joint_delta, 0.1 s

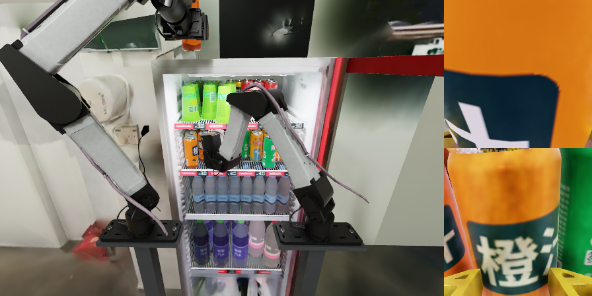R joints 48 128 56 59 49 13, 423 50 77, 99 -4 -16, -5 -100 -6, 36. L joints -57 66 106 -62 -50 -17, 232 106 504, 97 -7 -24, -8 -100 -2, 55. Camera -413 -2 428, 92 3 -38, 3 -100 -1

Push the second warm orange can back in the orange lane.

R469550542475438481499 L475453395544447474459
